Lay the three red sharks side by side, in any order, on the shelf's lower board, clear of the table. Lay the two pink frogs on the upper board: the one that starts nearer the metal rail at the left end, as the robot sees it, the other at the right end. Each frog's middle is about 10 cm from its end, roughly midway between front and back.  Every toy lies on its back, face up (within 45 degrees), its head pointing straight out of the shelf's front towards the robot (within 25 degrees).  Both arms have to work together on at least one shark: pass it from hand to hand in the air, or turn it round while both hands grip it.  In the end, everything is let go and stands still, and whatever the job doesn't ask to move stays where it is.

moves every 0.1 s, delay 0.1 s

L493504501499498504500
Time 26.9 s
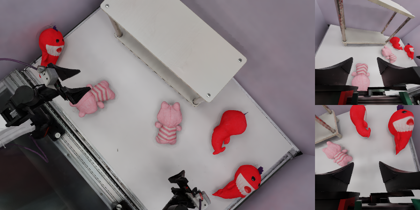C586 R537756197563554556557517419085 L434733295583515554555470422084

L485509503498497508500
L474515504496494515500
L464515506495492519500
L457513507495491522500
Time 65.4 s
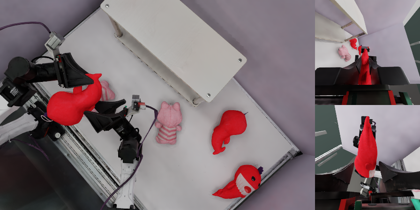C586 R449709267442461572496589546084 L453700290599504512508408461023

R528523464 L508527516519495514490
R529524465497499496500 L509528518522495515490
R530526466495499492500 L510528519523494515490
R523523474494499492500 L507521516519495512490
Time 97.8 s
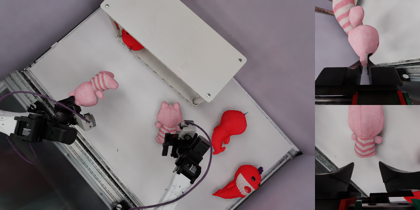C586 R520773232475586544596528500084 L423744278542569559511561421012

R496501502 L531465502481505476490
R496501502 L532463502481505475490
R496501502 L534460502481506473490
R496501502 L535458502482506472490
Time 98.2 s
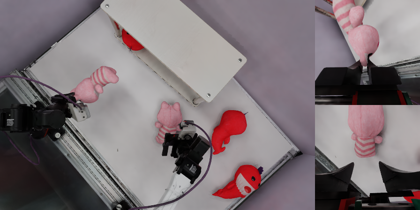C586 R520773232475586545596528500084 L426736281553570547522542412012

R496501502 L536457502482506471490
R497501502 L537454502483507470490
R498500501 L537452503483507469490
L537450505483507469490
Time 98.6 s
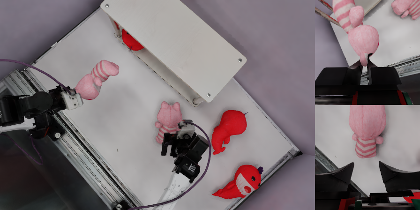C586 R519774233475586544596528501084 L430728283566566536530520407012

L537449506484508468490
L538447507484508468490
L537447508484508468490
L536446509484508468490
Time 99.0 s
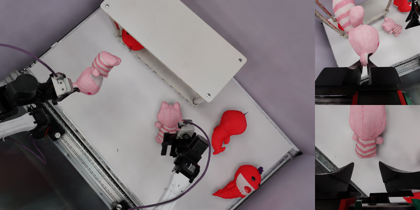C586 R519774233475586544596528501084 L434719287579555527534497406012

L535446513484508468490
L533446515484508468490
L532444518485509468490
L531444520485509468490
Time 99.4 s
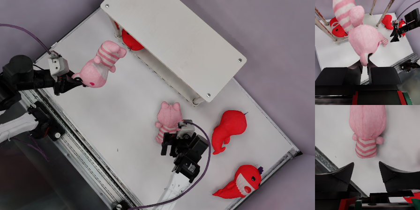C586 R519774233475586544596528500084 L441712292589543517532470410012

L530446524485510469490
L528448526485510471490
L525448529486510472490
L523448530486510473490
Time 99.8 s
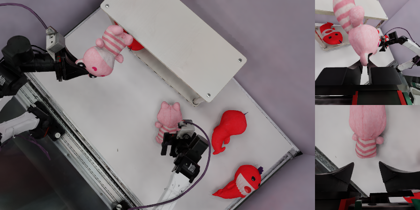C586 R519774233475586544596528500084 L448705302596526509523445420012

L520449531486510474490
L518450532486510475490
L516453533486510476490
L513455533487510477490
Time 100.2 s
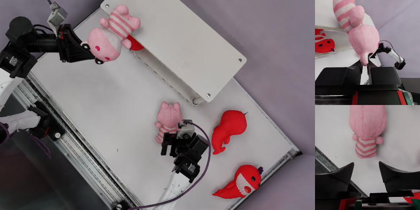C586 R519774233475586544596528500084 L454698313600509503509424435012

L510459532488510478490
L508462531489509479490
L505470527491509481490
L503477523493508483490
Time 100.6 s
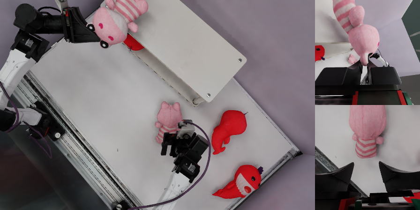C586 R519774233475586544596528500084 L459694325600493497493411454012

L500488517497507485490
L498497514499506487490
L496506508503504490490
L495514503506502492490
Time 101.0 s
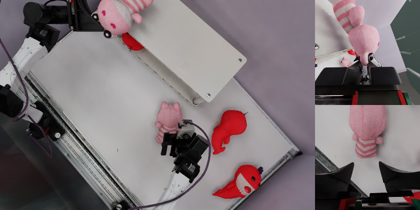C586 R519774233475586544596528500084 L461694331598483494482408465012

L494519500507501495490
L494515500507501496490
L495515502507500497490
L495515502506500497490
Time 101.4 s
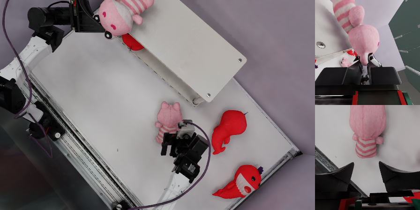C586 R519773233475586544596528500084 L461698331598480492479409464012

L495518502505500498490
L496518503505500498490
L496517503505499498490
L496516503505499498490
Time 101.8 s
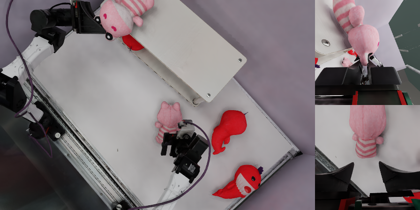C586 R519773233475586544596528500084 L461702331598480492478409464012

L495515502505499498490
L496513503505499498490
L496511503505499498490
L496509503504499499490
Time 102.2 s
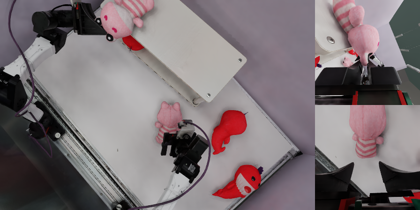C586 R519773233475586544596528500084 L461704331597480491478410463012

L496508503504499499490
L496508503504499499490
L496508503504499499490
L496508503504499499490
L496508503504499499490
L496508503504499499490
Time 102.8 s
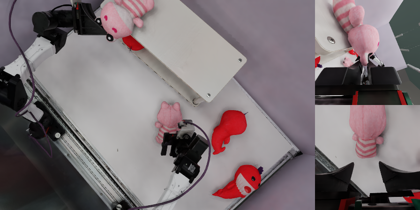C586 R519773233475586544596528500084 L461704331597479491478410463012

L496508503503499499490
L497506502
L498505501
L499504501
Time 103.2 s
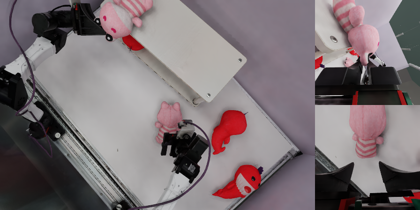C586 R519773233475586544596528500084 L460705331597478492477411460012

L499503501
L499503501
L499503501
L499503501
L500503501
L500503501
L500503501
L500503501
L500503501
L500502501
L500502500
hold
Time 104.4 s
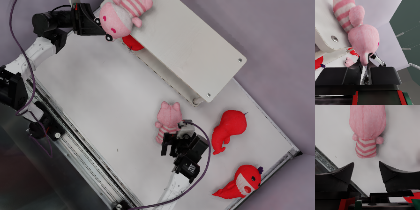C586 R519773233475586544596528500084 L460706332597478491477411460011

hold
R495512504501500501500 L500500500500500501540
R489523508502501502500 L500499500500500501540
R486533513 L500499500500500501540
R485534521 L500498500499500500536
R490530526503500500500 L500497500500500500532
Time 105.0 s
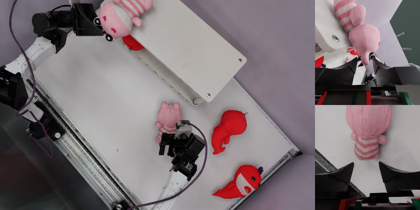C586 R515780233474586544596529500084 L460706332597479491477411459062

R493532526 L500497500500500500521
R495532518 L495503494
R496528511 L490508490
R497521507 L490508489
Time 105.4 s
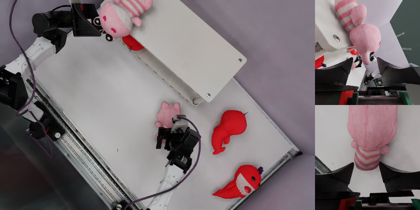C586 R513786239474584547596528501084 L460709332598480492478410461083

R498516505 L488500486
R498516503 L489491484504501497500
R498516502 L489489482504501497500
R498516501497501502500 L489487483505501497500
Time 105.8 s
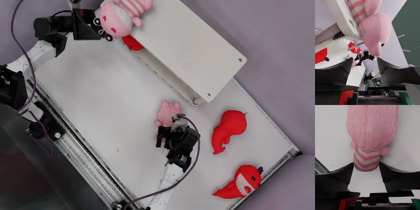C586 R513786240475584548596528501084 L457715330598481493480409464083

R498515500497500502500 L490486484505501497500
R498513500 L490485484505501497500
R498512500 L491487485504501498500
R498511500 L491488485504501498500
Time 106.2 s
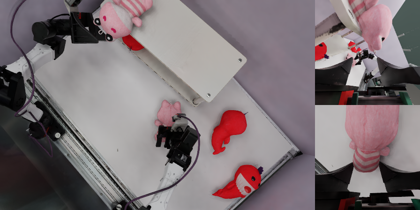C586 R513787240475584548596529500084 L455716328598481493479409463083

R498511500 L493486487504501498500
R498510500 L495485489504501497500
R498508500498500501460 L496483491504500497500
R498507500499500501460 L497484491504500498500
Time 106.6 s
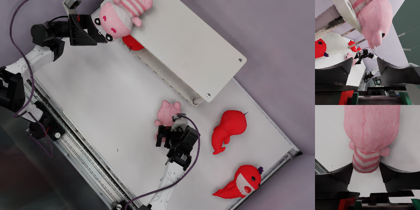C586 R513788240474584547596529500079 L454716327598480492479410462083

R498507500499500500460 L497485492503500498500
R498507500499500500460 L497484493503500498500
R498507500499500500460 L497485493503500498500
R498507500 L498485493503500498500
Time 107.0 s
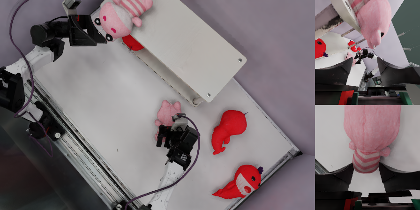C586 R513788240474584547596529500079 L454716326598480492479410462083

R498507499 L497485493503500498500
R498506499 L498485493503500498500
R498506499 L498485493503500498500
R499506499 L498485493503500498500
R498506499 L497485493503500498500
R498506499 L497485493503500498500
R499506499 L498486494503500498500
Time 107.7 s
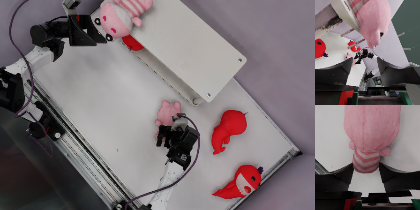C586 R513788241474584548596529500079 L454715326598480492478410461083

R498506499 L498489495
R498506499 L499491496
R499506499 L499491496
R499506499 L499491496
R498506499 L499491496
R498506499 L499491496
R499506499 L499491496
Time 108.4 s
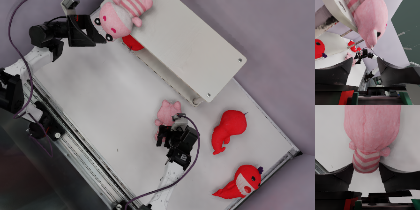C586 R513788241474584548596529500079 L453714325598480492478411461083

R498506499 L499493497
R499506499 L500496499
R499506499
R498506499
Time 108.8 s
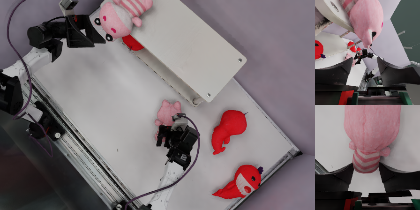C586 R513788241474584548596529500079 L453713325597479491477412459083

R498506499
R498506499 L502496501495493502460
R499506499 L502492502492485504460
R499506498 L504486503489479506460
R499506498 L506482504489476507461
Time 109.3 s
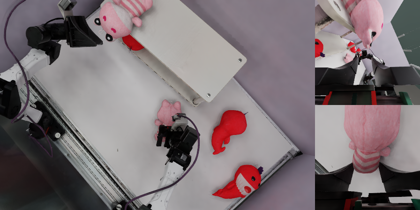C586 R513788241474584548596529500079 L452709324598480501482410461041

R498506498 L509487510487474509466
R499506499 L512497513483474510481
R498506498 L512502516484479510500
R498506498 L511500516488485508500
